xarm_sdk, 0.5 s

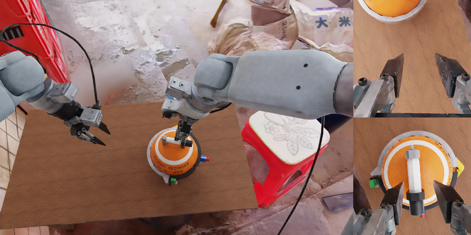R 437 3 692, 3 27 -96, 96 -29 -5, 39. L 430 228 711, -12 -41 -91, -96 28 0, 38. Camera 103 31 1381, 50 -4 -87, -8 -100 0
right.set_servo_cartesian([437.1, 2.5, 691.5, -176.9, -15.4, 72.4])
right.set_gripper_position(325)
left.set_servo_cartesian([429.9, 227.9, 710.6, 179.9, -25.1, -106.4])
left.set_gripper_position(323)

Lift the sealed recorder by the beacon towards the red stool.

right.set_servo_cartesian([431.4, 5.3, 692.1, -180.0, -12.1, 74.6])
right.set_gripper_position(333)
left.set_servo_cartesian([430.2, 227.3, 710.9, 180.0, -25.2, -106.5])
left.set_gripper_position(331)
